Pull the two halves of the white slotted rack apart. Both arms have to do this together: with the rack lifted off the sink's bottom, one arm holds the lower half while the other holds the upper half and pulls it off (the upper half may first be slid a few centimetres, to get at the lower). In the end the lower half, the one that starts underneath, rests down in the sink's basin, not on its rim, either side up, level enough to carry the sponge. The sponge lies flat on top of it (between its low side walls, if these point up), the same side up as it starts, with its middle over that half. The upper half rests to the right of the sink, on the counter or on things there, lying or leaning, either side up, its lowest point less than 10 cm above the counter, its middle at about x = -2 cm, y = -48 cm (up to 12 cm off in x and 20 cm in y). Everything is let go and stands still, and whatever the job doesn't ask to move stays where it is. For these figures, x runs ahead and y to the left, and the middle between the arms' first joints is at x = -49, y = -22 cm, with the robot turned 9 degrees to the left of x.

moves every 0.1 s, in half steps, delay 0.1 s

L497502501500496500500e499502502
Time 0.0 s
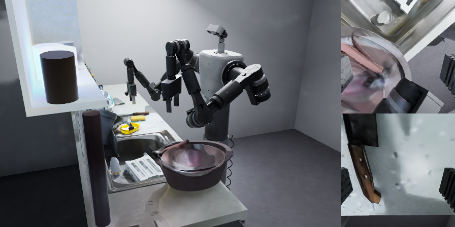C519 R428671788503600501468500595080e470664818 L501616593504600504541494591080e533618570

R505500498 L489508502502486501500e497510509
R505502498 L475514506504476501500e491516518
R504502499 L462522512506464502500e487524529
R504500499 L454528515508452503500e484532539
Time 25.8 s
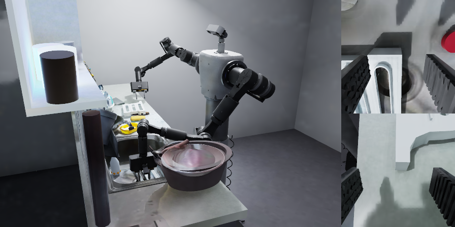C519 R438681848514567427402500481065e502591909 L462720601500600500407500464052e544669616

R501472504500500500512 L500474500499500502514
R499474504500500500509 L498476499499500502511e500496477
R499484504 L497488501e500496477
R499494502 L500496494
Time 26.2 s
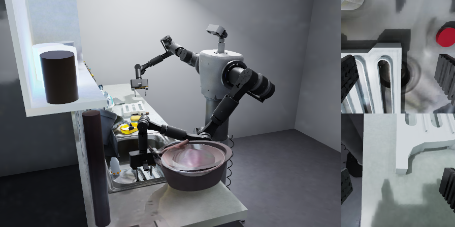C519 R438676849513567427402499481080e503588909 L462715601499600501407499464070e543668614

hold
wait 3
L492458497498502499500e482486515
L486368493497502501500e446454551
L492306504e422426580
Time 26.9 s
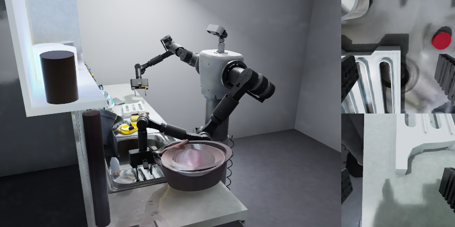C519 R438675849513567427402499481080e504588909 L462703598501600498406500465070e539664616

L500338519505498504500e436432573
L495426519506498502500e468464537
L495484509
hold
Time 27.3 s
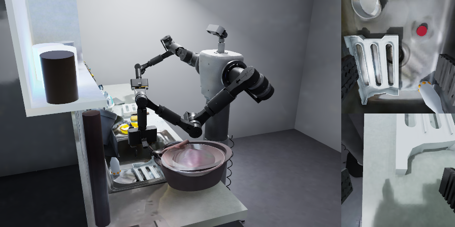C519 R437675849513567427402499481080e504588909 L462683600499600500407499464070e531655626

hold
hold
R502500488499496497500e496510499
R508496454495488496500e487530495
R513488411493478495500e474552489
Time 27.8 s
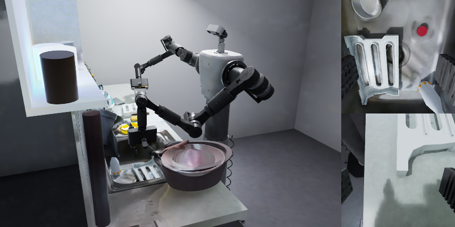C519 R438675846517566427402501478080e501591908 L462683600499600500407499464070e531655626

R513474375491468497500e455570477
R509458350492460499500e435578462
R509448344499454504500e418574445
R503434348506452513500e405558428
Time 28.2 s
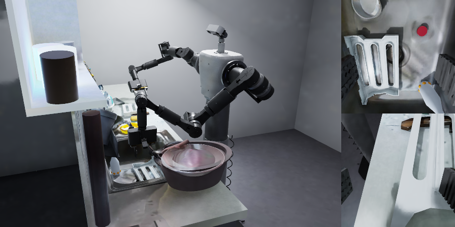C519 R442670823536564432410504457080e493602903 L462683600499600500407499464070e531655626

R495426360512456519500e400538417
R490424380517462523500e402516412
R486426402517468523500e413498416
R487436425513478522500e434488430
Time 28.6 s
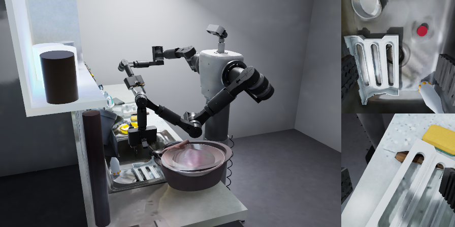C519 R442655796544577455427502431080e474609888 L462683600499600500407499464070e531655626

R490458452507488515500e461488456
R497482480502494507500e483494481
R499494496
hold
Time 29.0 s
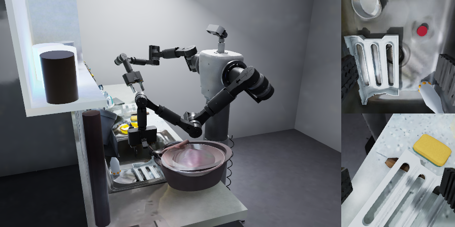C519 R441650791542582460431499427080e467608880 L462683600499600500407499464070e531655626

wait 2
R496508492501494503500e490506486
R489528471502478507500e471518456
R486550440502460511500e448534415
R486566410503444516500e436548375
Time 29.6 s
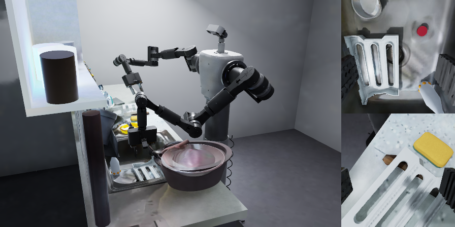C519 R438656786542585468443497418080e462612870 L462683600499600500407499464070e531655626

R492572387503432516500e435554345
R505570374504428512500e443552327
R516560372505430510500e461544325
R525546382506438508500e477536339
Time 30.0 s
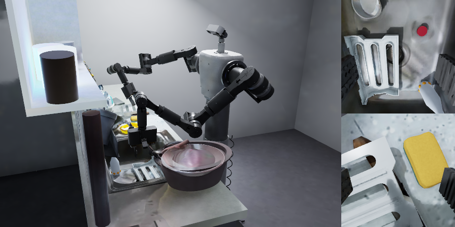C519 R437671764542591494491497400080e451620842 L462683600499600500407499464070e531655626

R528530404505450504500e492526369
R522516438502470501500e497514418
R512504472500488500500e501506468
R503500492
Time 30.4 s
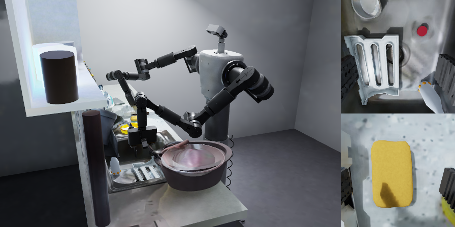C519 R441675751540591506515500401080e449625822 L462683600499600500407499464070e531655626

hold
hold
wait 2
R499512504
R496522505
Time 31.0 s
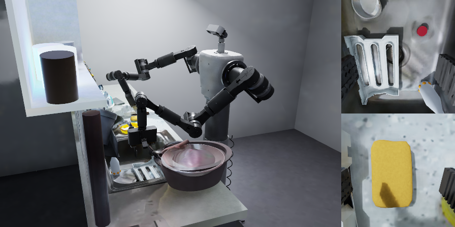C519 R441676751540591506516500401080e449625822 L462683600499600500407499464070e531655626

R495526507500498500500
R495528507
R496528505500498500500
R498528506
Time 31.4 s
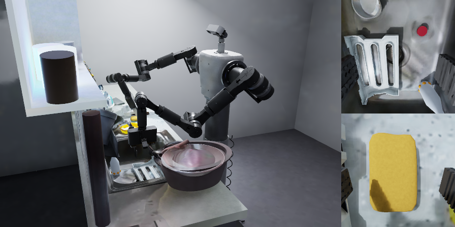C519 R440680752540591507517500401080e450627822 L462683600499600500407499464070e531655626

R502528505
R507526505
R505516504
R506516502
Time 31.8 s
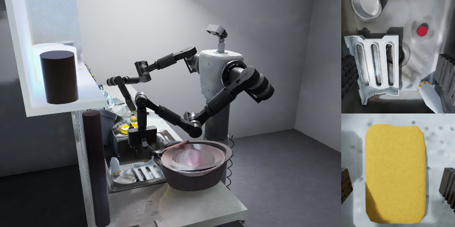C519 R440686753540591507517500401080e451629823 L462683600499600500407499464070e531655626

R506518502
R508516503
R508514503
R508516503
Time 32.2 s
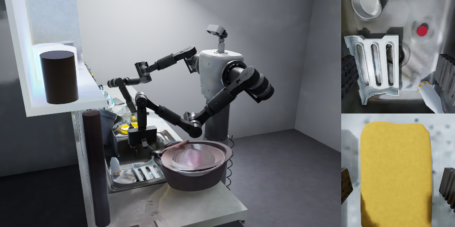C519 R442689753540591507518499402080e451631824 L462683600499600500407499464070e531655626

R506516502
R504512501
R502506501500498500465
R502502501500498500465
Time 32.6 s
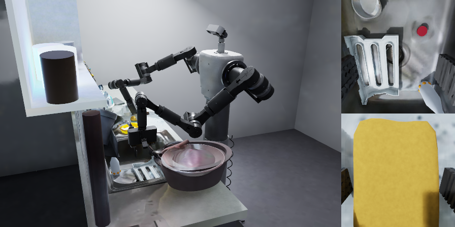C519 R442691753540591507518500402065e452632824 L462683600499600500407499464070e531655626

R502500501500500500480
R500500500500500500491
R500500500500500500492
R500500500500500500492
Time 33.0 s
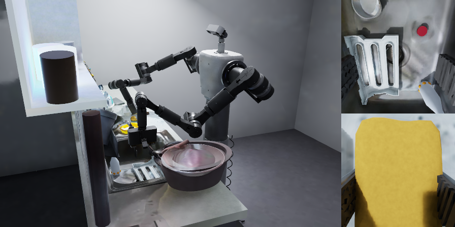C519 R443691753540591507518500402055e452632824 L462683600499600500407499464070e531655626

R500492500
R500484500
R500480500
R498478499
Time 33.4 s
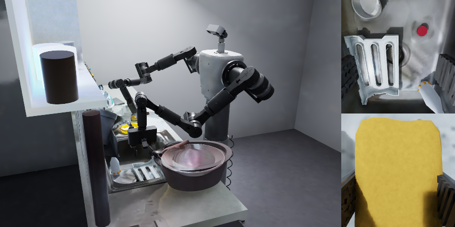C519 R443690753540591507518500402055e452631824 L462683600499600500407499464070e531655626

R498478499
R498480499
R500488500
R500496500
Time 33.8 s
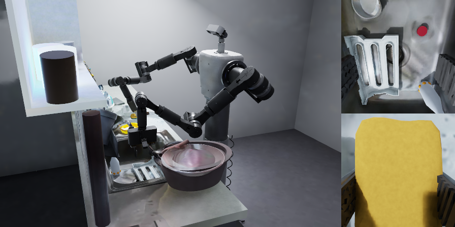C519 R443686753540591507518499402055e451630824 L462683600499600500407499464070e531655626

hold
hold
R499498491500502500490e499500491
R498492463499510502490e499498472
R499486427501518504490e497498448
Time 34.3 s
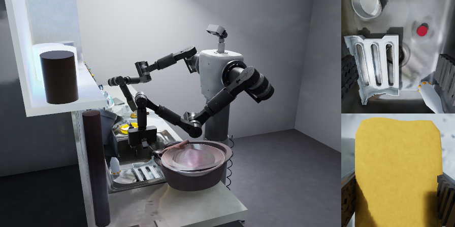C519 R442685752540592506516500401055e451630823 L462683600499600500407499464070e531655626

R501476392498524506490e500496423
R506466364495530507490e503492403
R517458347496534505490e509488391
R528452334497536503490e515484380
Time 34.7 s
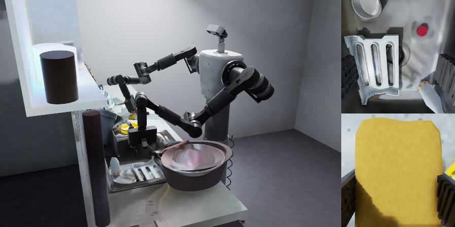C519 R443679726536593496491500400055e452628804 L462683600499600500407499464070e531655626

R541446328496538501490e524480375
R553442330494538498490e531476377
R564440340497536497490e537474384
R569442355498532495490e541472391
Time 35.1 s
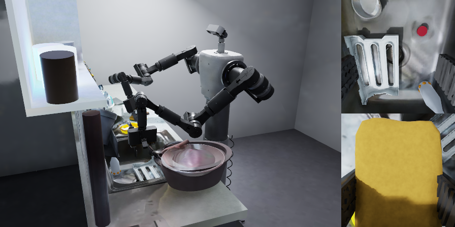C519 R451668692533593484461498408055e457624781 L462683600499600500407499464070e531655626

R569448372498528493490e543472405
R564456398498522493490e538476422
R552466425499516496490e531482443
R533480456499510497490e518488466
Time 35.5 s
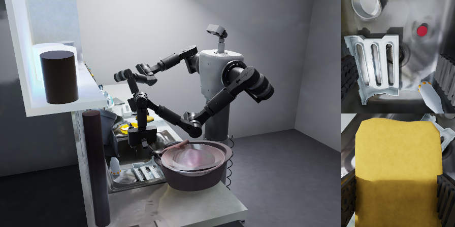C519 R462660672534592478446500416055e463620767 L462683600499600500407499464070e531655626

R516490480e507494486
R503498497
hold
hold
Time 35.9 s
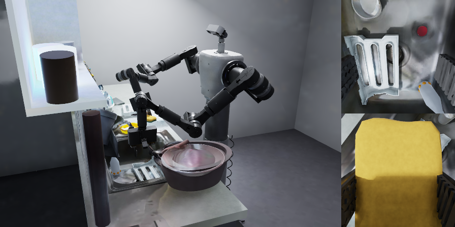C519 R465659668534591477444500417055e466619763 L462683600499600500407499464070e531655626

hold
R499516491501506498490e506504496
R494556470503522499490e516524491
R487608447503540499490e529550485
R492650433503554499490e545572482
R498678434503560499490e555586482
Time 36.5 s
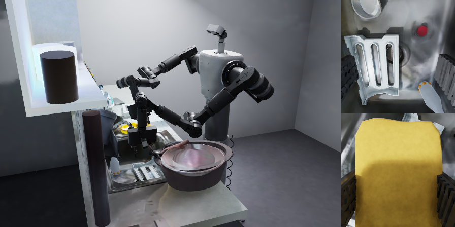C519 R460678658525592469422500437055e471627761 L462683600499600500407499464070e531655626

R511688440501560498490e564588481
R522682451499556497490e567582484
R530660464499546497490e564568487
R535622479499534497490e553552487
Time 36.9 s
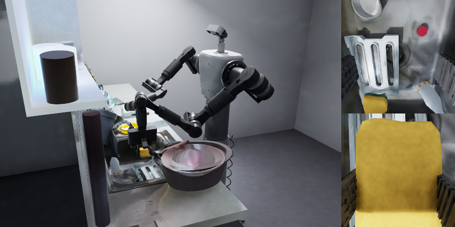C519 R461714647509591461403499474055e482642758 L462683600499600500407499464070e531655626

R529574489499520497490e534532493
R515530495501506498490e515512495
R504508499
hold
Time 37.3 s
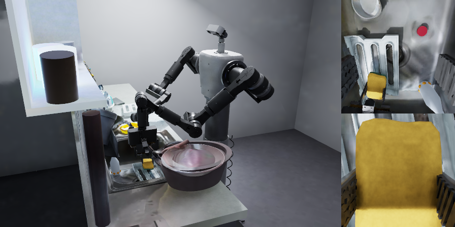C519 R464724646507591460401500483054e487647756 L462683600499600500407499464070e531655626

hold
hold
R501510498
R500522500
R502526501
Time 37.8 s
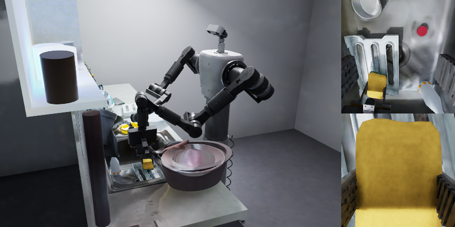C519 R464726646507591460401500483054e488647756 L462683600499600500407499464070e531655626

R502524501
R502514501
R502514501
R501516498
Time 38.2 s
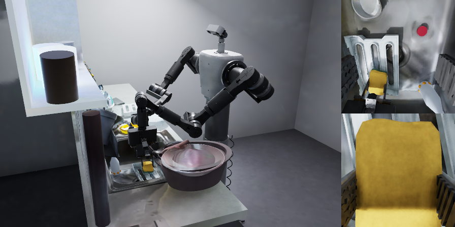C519 R464729646507591460401500483054e489647755 L462683600499600500407499464070e531655626

R502512501
R503504499500500500525
R500500500500500500525
R500500500500500500513
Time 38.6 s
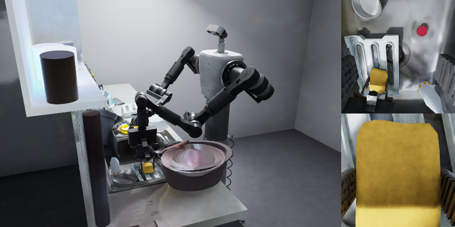C519 R464731646507591460401500483079e489647754 L462683600499600500407499464070e531655626

hold
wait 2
R500488500
R500476500
R498472499
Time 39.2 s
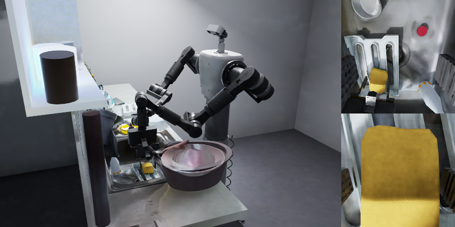C519 R465729645507591460402500483079e489647755 L462683600499600500407499464070e531655626

R497472501
R497472501
R498472499
R498484499
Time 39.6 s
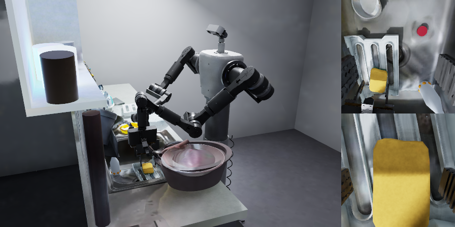C519 R465724645507591460402500482079e488647756 L462683600499600500407499464070e531655626

R498496499e490494503
Re492494504
R497500503
hold
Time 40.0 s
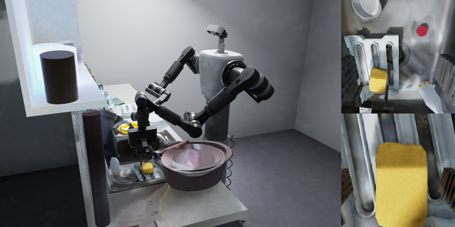C519 R465722645507591460402500482079e487646756 L462683600499600500407499464070e531655626

hold
hold
R497478497e492494504
R489424494496504499500e473482511
R489366496494504500500e450466522
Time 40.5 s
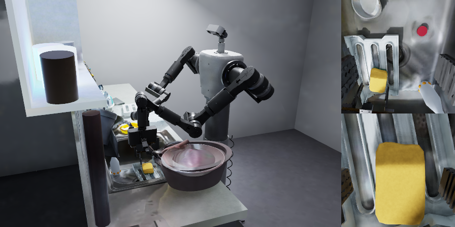C519 R465718645508591459401501483079e485645757 L462683600499600500407499464070e531655626

R496338511e436452530
R511340527501498504500e436444530
R521370537504496506500e445448529
R514420531502496505500e463464521
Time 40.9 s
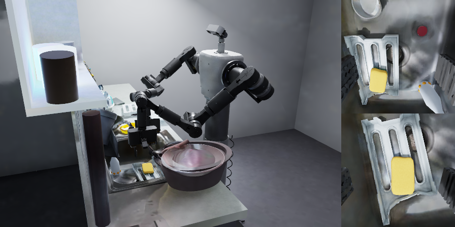C519 R468685649508591459401501484079e474636762 L462683600499600500407499464070e531655626

R503470514e483484511
R498496506
hold
hold
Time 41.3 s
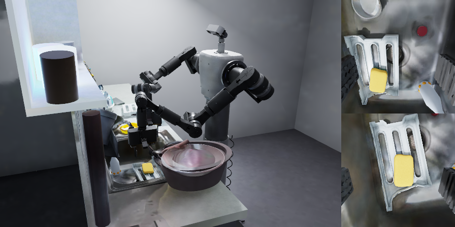C519 R469680651507591459401500483079e470633765 L462683600499600500407499464070e531655626

hold
hold
hold
hold
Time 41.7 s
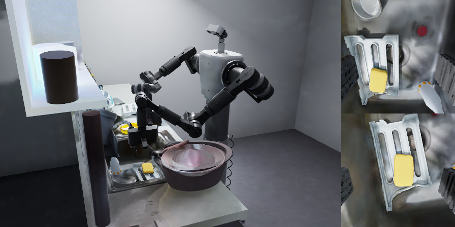C519 R469681651507591459401500483079e470633765 L462683600499600500407499464070e531655626

hold
hold
hold
hold
